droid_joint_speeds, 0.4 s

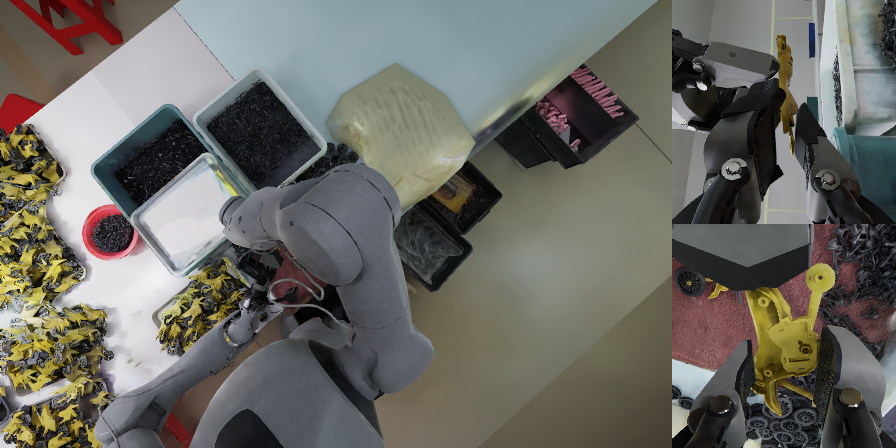R joints -127 77 111 -112 -10 -36 14, 320 -152 160, -14 9 -99, 94 33 -11, 36. L joints 35 -62 22 -99 149 30 -33, 289 -112 144, 45 -89 5, 9 -1 -100, 6. Camera 206 -293 930, 4 -3 -100, -64 -77 0

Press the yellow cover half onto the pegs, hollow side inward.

[0.00, 0.00, 0.00, 0.00, 0.00, 0.00, 0.00, 0.58, 0.00, 0.01, 0.00, 0.00, 0.00, 0.01, 0.01, 1.00]
